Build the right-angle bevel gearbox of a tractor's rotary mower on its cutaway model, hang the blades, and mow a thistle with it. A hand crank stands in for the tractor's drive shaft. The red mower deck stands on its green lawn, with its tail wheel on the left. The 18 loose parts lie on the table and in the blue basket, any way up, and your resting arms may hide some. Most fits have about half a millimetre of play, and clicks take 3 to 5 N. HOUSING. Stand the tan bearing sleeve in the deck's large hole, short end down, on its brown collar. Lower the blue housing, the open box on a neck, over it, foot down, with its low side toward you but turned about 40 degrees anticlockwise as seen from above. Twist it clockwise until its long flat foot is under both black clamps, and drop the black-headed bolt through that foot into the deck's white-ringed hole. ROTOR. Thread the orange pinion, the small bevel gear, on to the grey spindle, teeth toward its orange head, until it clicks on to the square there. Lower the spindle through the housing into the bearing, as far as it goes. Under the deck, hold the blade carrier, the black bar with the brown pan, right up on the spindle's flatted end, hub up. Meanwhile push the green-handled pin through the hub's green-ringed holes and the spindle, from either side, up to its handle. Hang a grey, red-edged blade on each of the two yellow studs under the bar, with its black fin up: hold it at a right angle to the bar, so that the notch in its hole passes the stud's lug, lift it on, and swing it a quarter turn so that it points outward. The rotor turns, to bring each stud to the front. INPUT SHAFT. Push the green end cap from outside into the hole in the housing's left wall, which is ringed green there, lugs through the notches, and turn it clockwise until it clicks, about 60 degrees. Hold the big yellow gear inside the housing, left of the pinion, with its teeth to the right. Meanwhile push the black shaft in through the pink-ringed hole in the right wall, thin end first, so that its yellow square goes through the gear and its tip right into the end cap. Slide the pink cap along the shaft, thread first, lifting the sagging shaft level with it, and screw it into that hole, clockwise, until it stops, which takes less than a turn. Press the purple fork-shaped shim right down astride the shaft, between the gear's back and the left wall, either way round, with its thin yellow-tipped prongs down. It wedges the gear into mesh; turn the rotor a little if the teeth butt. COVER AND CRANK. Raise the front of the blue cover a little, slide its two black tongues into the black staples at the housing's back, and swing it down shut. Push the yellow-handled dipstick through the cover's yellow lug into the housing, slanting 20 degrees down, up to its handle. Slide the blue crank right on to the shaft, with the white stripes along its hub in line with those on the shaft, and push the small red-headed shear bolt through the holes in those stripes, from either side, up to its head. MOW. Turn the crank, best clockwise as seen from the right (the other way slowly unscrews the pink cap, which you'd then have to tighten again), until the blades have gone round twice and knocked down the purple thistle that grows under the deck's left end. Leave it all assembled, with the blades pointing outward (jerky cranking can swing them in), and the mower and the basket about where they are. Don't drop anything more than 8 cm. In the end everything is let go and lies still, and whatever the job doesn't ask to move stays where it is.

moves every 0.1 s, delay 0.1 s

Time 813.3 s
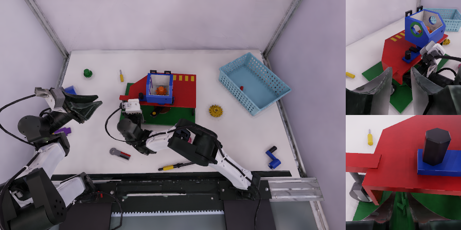C562 R459694363493507599600500507010 L434647341577488563564499423024

R499508511500500499500
R499506511
R499506511500501501500
R499506511
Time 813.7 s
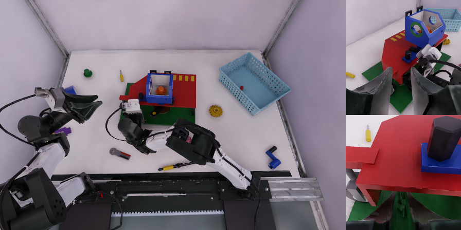C562 R459696364493508599600499507010 L434647341577488563564499423024

R498506511
R499506510
R499504509
R499501508
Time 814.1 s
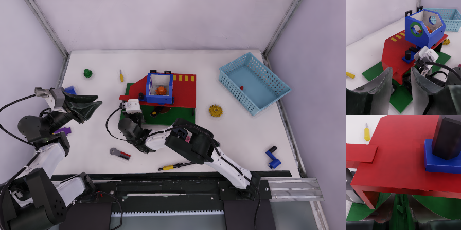C562 R458699366493508599600498507010 L434647341577488563564499423024

R499499507
R499499507
R499499507
R500500506
